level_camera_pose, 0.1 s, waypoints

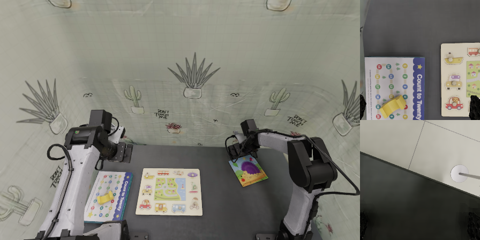R 311 811 514, -10 95 29, 95 0 31, 94. L -247 586 358, -2 94 35, 100 4 -6, 94. Camera 825, 0 73 68, 100 1 0
R578703378490595529595500531094 L438647339498594535600504494094

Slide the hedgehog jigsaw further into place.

R579700375489594533595501532094 L438646339497594535600505494094
